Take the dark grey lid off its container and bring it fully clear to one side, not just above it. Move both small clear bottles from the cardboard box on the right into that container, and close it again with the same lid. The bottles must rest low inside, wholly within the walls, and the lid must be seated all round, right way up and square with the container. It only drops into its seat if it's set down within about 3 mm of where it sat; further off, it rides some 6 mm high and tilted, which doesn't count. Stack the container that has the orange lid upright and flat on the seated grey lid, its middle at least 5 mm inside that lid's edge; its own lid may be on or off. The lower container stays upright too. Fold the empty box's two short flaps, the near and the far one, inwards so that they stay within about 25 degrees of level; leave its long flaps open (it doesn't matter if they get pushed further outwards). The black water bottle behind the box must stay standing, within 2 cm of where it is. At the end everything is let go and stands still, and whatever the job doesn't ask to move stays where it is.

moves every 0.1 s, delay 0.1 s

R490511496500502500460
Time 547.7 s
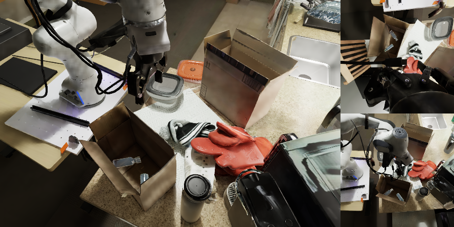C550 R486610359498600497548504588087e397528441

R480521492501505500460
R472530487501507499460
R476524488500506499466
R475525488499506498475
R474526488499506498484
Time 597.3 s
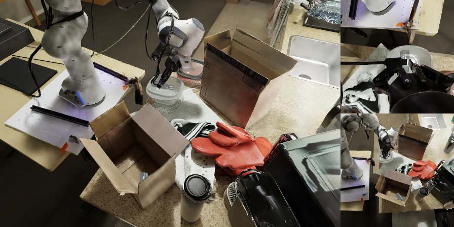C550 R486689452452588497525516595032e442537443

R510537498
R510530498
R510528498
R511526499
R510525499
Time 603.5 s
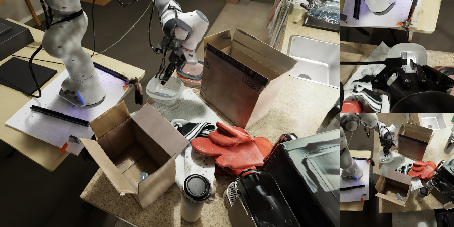C550 R492679452455589494526519595040e438535443

R496470487503503499500
R494489495504501501500
R494499501504500502500
R496501503504500503500
R498501503504500502500
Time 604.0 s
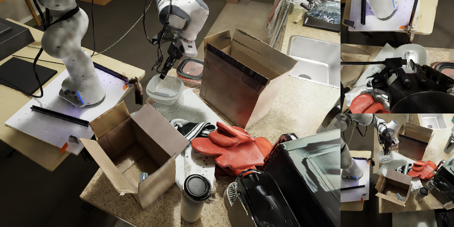C550 R491669447457590495530519593040e427531443

R500500502503500502500
hold
hold
R505486482501503498505
R508471464500507496505
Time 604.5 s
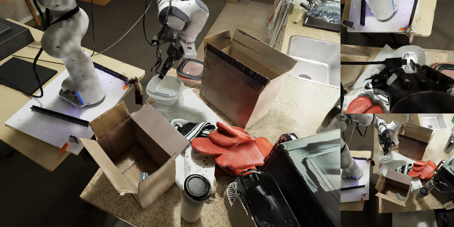C550 R490669447456590498530517594041e427531442

R510458447500510494500
R510449438499511492500
R508453442499510492500
R506461449498508493500
R505469455498507494500
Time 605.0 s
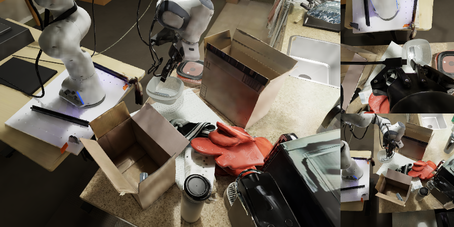C550 R494656429462592505543513589045e419529440

R503479468497505496500
R504483465497505496500
R505484461496505496500
R506483454496505496500
R504485462496504497500
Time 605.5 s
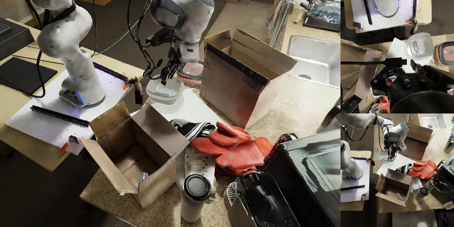C550 R496649415468595508552510585045e415528439

R504487460496504496500
R504488458496505496500
R505489452496505496500
R505491460496504497500
R503494458496504496500
